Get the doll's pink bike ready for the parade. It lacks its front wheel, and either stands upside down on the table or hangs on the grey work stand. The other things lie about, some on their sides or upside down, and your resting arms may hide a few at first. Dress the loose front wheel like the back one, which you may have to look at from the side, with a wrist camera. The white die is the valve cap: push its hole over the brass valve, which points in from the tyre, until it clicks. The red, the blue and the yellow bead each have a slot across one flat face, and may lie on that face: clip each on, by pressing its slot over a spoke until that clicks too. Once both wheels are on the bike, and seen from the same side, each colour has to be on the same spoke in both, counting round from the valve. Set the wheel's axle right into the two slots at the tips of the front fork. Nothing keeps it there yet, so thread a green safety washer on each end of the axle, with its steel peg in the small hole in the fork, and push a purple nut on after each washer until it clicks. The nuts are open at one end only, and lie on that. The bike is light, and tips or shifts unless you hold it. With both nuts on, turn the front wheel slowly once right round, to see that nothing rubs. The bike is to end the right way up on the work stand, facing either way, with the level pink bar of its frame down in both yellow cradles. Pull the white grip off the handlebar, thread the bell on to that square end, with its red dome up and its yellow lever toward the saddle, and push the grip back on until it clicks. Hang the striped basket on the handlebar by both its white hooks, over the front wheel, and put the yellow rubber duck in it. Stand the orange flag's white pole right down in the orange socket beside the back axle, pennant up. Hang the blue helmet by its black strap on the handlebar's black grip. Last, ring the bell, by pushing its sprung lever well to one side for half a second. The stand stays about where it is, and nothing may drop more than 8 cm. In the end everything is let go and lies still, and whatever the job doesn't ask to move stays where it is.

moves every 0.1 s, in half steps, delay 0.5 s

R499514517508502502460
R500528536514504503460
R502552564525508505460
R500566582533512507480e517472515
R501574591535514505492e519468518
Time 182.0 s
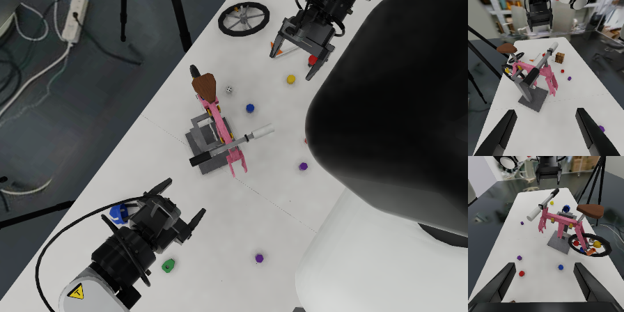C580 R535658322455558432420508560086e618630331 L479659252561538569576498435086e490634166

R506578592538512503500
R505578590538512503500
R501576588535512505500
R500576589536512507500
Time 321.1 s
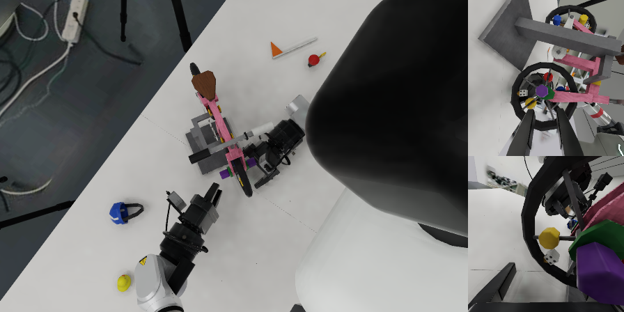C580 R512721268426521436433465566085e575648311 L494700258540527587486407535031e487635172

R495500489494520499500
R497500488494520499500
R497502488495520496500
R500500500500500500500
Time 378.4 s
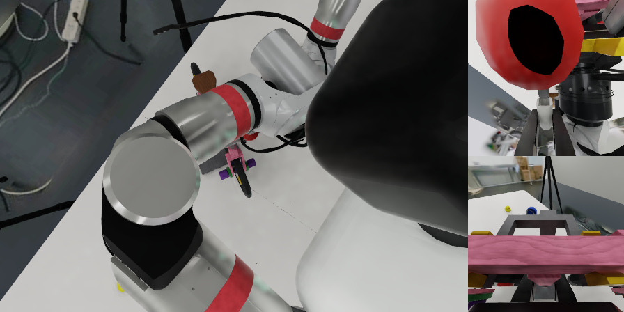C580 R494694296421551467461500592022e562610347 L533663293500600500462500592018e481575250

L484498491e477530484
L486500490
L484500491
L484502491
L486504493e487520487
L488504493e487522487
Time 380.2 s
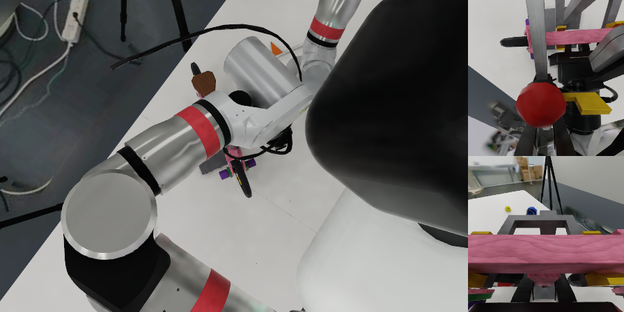C580 R494694296421551467461500592022e562610347 L524662289500600499461501592019e474580242

L491504494e491510489
L491504494e491510489
L494502494
L494502494
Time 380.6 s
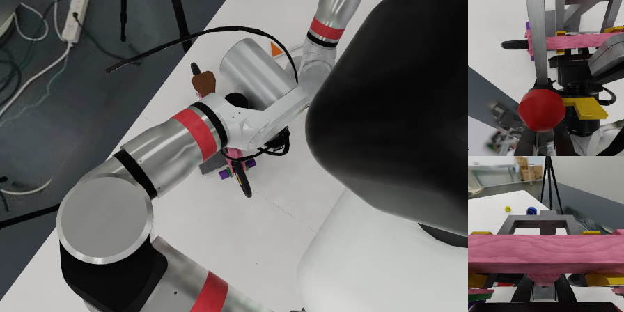C580 R494694296421551467461500592022e562610347 L522662289500600499461501592019e473580242

L497502495
hold
hold
hold
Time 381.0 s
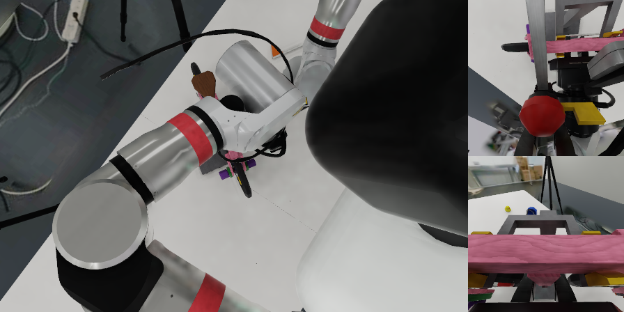C580 R494694296421551467461500592022e562610347 L521662288501600499461501592019e472581240

hold
L499504496503502498500
L498506497505502497500
L497504495
L494500494
L497500495
L497502495
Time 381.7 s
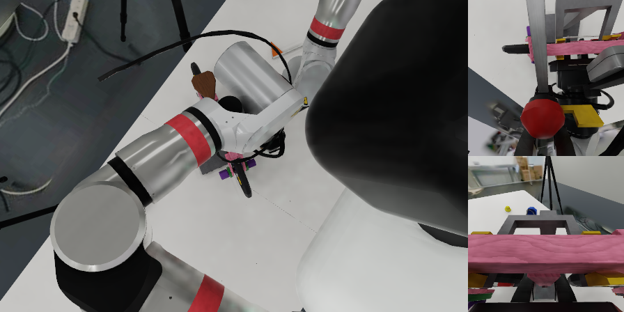C580 R494694296421551467461500592022e562610347 L520662288501600501462500592019e471581240

L497502495
L497502495
L498502497
L498502497
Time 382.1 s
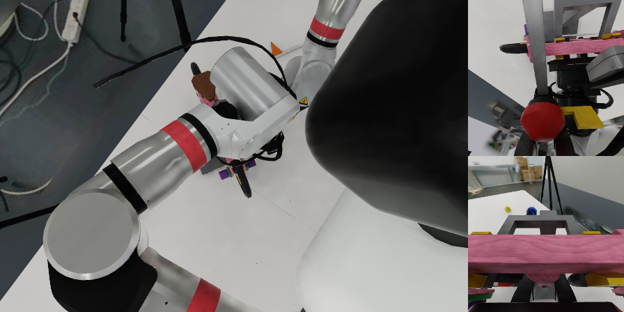C580 R494694296421551467461500592022e562610347 L520662288502600502462499592018e470581238

L498502497
L498502497
R500500500500500500514 L498502497497500499524
R500500500500500500511 L498502497497500499524
R500500500500500500508 L498500501500500500514
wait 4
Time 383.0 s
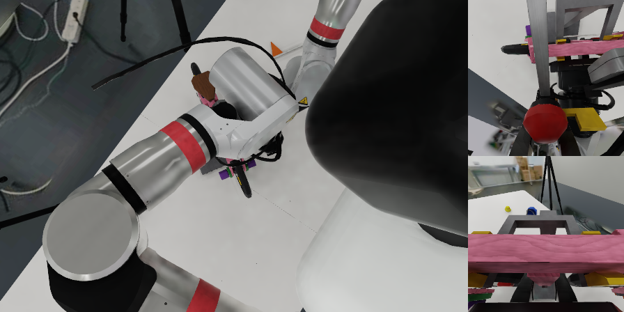C580 R494694296421551467461500592027e562610347 L520663287502600501462500593033e470581238

hold
hold
R517488508 L500478500
R536478514 L499454498
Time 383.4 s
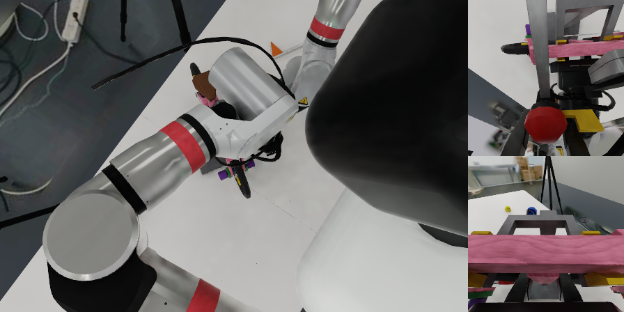C580 R494694296421551467461500592032e562609347 L520663287502600501462500593041e470581238

R560476532502492499500 L483428511
R575478544502484496500 L471416522
R591494564507472493500 L443430512496476493500
R599506569509462492500e544450523 L422450492490454485500
R603516575516458492500e524454515 L420488460484434477500
R604518570516456492500 L434514438482426473500
R607516563519450489500 L442530424479424473500
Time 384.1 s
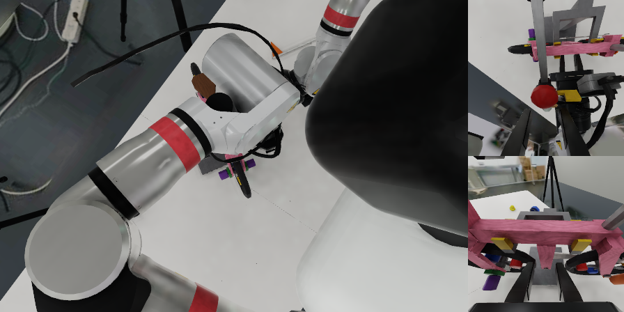C580 R505690301424552462456500590032e569603352 L517650288502600500462500593041e468576234

R612518560524446489500 L442534424479424473500
R612518552528444488500 L443538425478424474500
R615520546533442488500 L443540425476424475500
R615522539539438490500 L444542424477422477500
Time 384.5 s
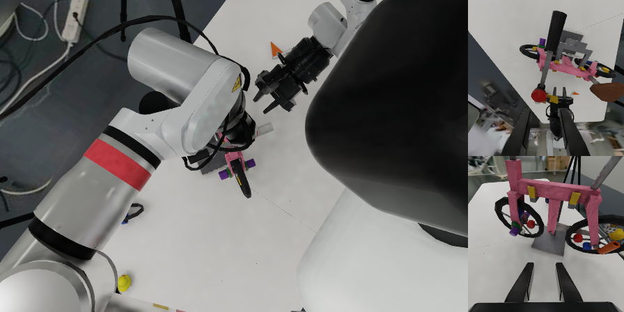C580 R524692313439559448434498575032e575594355 L504645284515599496433514573041e463574223

R617524530545438492500 L443546425476422478500
R609522516553442493500 L444546424473424477500
R602520504557444495500 L443548425473422477500
R578516479552452499500 L443548425474422479500e516518427
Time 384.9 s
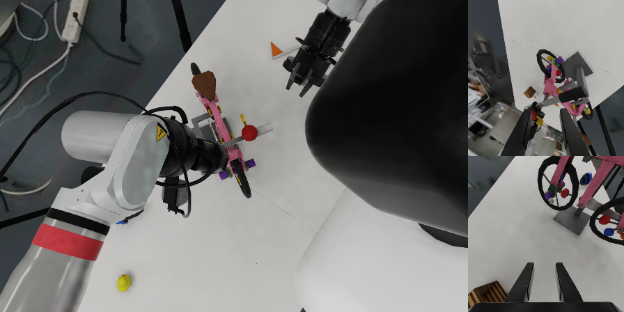C580 R552696326471576442408494538032e573586356 L490652267539592496410539517041e458578200

R557516462550460503500 L442550424472424480500e517518436
R537512458538470503500 L441550426473424482500
R524508464528480503500 L441552426472422483500
R510504479511492502500 L443556422472422483500
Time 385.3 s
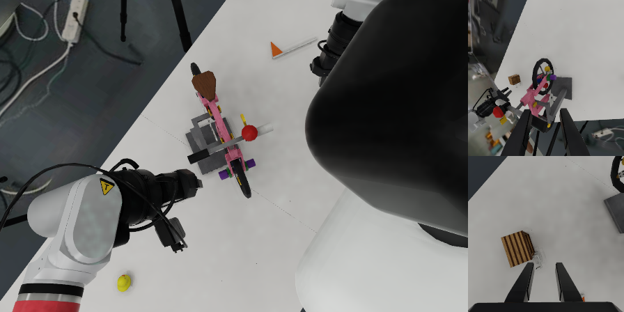C580 R576702331497595470401494490032e577582356 L478661253553585507424551459041e459580184

R501502487e525510498 L442556424473422485500
R496500498e526504499 L440558422471422486500
L440558422471424486500
L440560422472424487500
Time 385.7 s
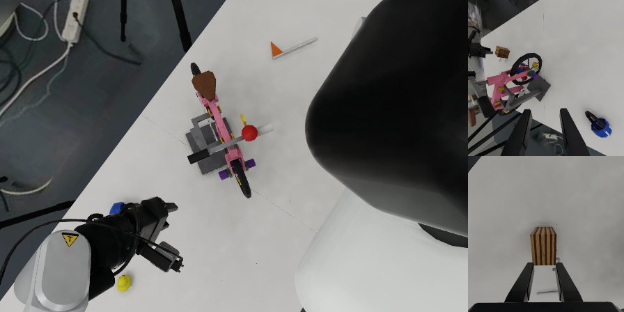C580 R584705326500600498405499468032e589585357 L467669240556580520461548421041e462582173

L440562422472422490500
L442568421473422492500e509530484
Re518504498 L442570421474422493500e508536490
Re521504498 L441574419475422495500
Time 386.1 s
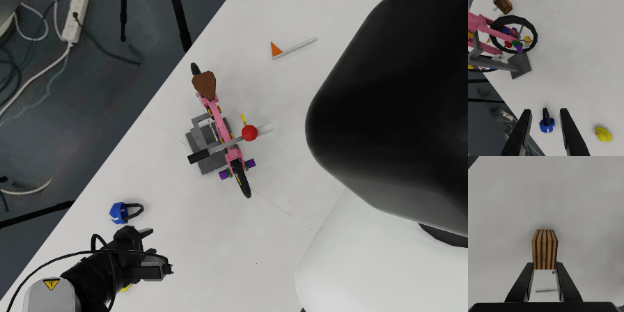C580 R585705324499600500406499466032e593588357 L453682223548580536524528407041e465584167

L439576420474422498500
L447574425476430499500
L452568431478436500500
L464552450483452499500
